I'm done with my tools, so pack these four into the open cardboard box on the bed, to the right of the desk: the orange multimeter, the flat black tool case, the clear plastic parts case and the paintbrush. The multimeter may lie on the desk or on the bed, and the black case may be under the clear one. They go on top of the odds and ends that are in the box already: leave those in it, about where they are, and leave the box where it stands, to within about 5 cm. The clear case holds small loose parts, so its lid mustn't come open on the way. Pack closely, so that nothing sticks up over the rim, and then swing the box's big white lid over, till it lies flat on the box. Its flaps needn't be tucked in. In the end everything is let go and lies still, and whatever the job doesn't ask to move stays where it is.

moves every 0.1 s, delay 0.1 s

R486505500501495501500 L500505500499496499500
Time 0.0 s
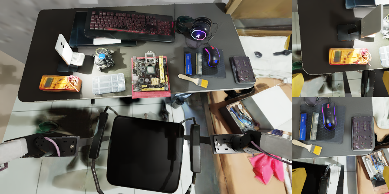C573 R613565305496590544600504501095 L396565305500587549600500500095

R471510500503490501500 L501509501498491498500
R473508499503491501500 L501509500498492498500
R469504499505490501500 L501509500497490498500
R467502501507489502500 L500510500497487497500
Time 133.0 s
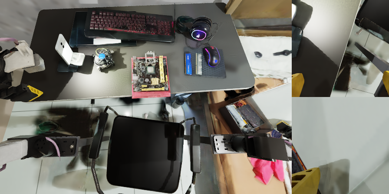C573 R716674259529546584595493470059 L412593290524596511538501407094

R495484500501495483500
R495484500501496483500
R493484500502496483500
R493484501502496484500
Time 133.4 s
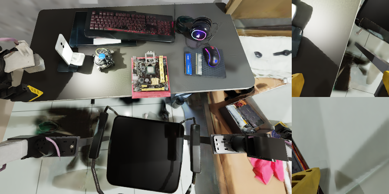C573 R714674258534542585594480472059 L412593290524596511538501407094

R496485502502496487500
R499486503501496491500
R499487504501496493500
R498488504501497495500
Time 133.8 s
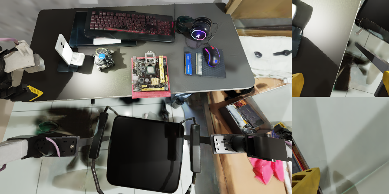C573 R713673257536538585592472473059 L412593290524596511538501407094

R498488504502497496500
R498489503502498497500
R500490502501498497500
R501492502
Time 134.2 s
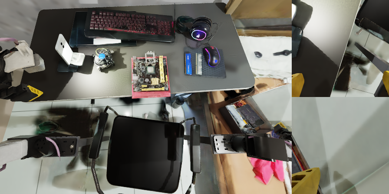C573 R712672257536537586592471474059 L412593290524596511538501407094

R501494502
R499499502
R498502501
R498502501
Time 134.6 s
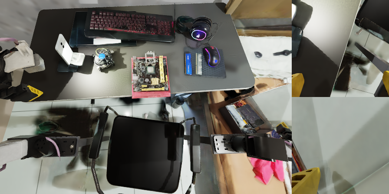C573 R713669258536535586591468475059 L412593290524596511538501407094

R499502501
R499502501
R499502501
R499502501
R499502501
R499502501
R499502501
R499498488500500504500
R499493475499501506500
R495487463499501507500
R493482454499502507500
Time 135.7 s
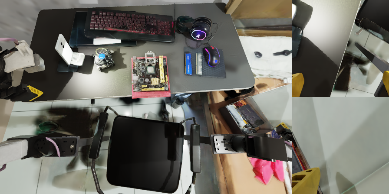C573 R712669257534536587593470476059 L412593290524596511538501407094

R490481450499502506500
R491487464499501505500
R490487468500501512500
R491486466500502519500
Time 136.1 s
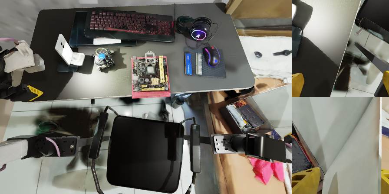C573 R711663242535538586593475474059 L412593290524596511538501407094

R494487470500503518500
R493487464499504522500
R488489462498505527500
R496487461498506530500
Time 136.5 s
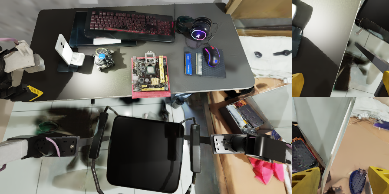C573 R711657234531541586595487471059 L412593290524596511538501407094

R500489462499508532500
R508500482501509528500
R514512500502509523500
R520522513503510519500
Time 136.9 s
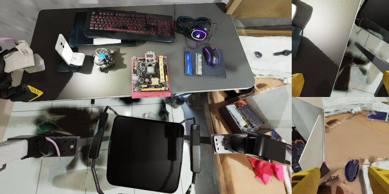C573 R718648224531546583594501465059 L412593290524596511538501407094

R518524512502508515500
R528521509500509510500
R536519504500511506500
R543518504500513504500
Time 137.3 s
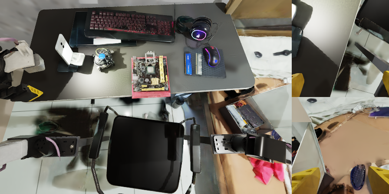C573 R722649232529546584592511462059 L412593290524596511538501407094

R536518501500511504500
R535519507500510504500
R537520510499509503500
R541522513499510503500
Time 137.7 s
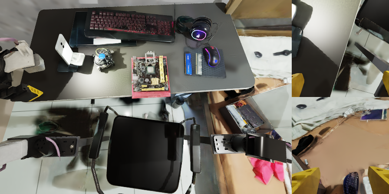C573 R733650237535545582588513455059 L412593290524596511538501407094

R532521507498508503500
R522525511498505504500
R515529516497501504500
R512533520497499504500
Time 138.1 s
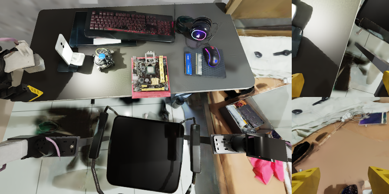C573 R741652245536544582588514454059 L412593290524596511538501407094

R508537526496497505500
R503538531496495506500
R501537529496495506500
R492532524495494507500
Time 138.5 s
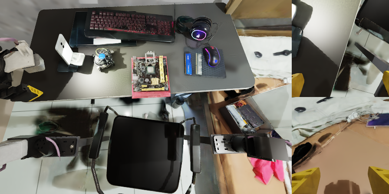C573 R743658257528544585591516462059 L412593290524596511538501407094

R482528519494493508500
R472517501493495508500
R466508487492497507500
R467502479492499505500
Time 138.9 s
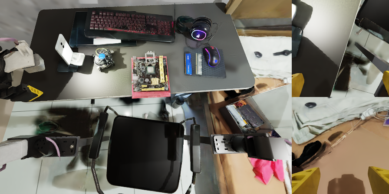C573 R737662266517547587593521470059 L412593290524596511538501407094

R470488474490499504500
R473479473488498502500
R474480475488498503500
R467489476487497505500
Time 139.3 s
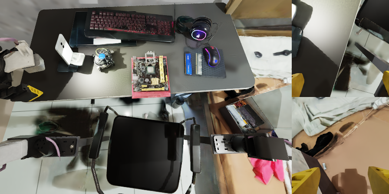C573 R725658262511552585593525472059 L412593290524596511538501407094

R461500475487497507500
R460506475488497508500
R459510474488497508500
R459511473488497507500
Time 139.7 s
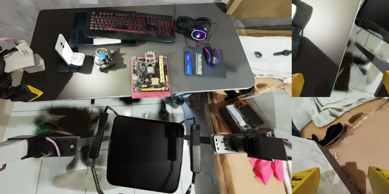C573 R714655259505558581593528474059 L412593290524596511538501407094

R462511475488497506500
R463514474488497506500
R463517474488496505500
R465518475488496505500
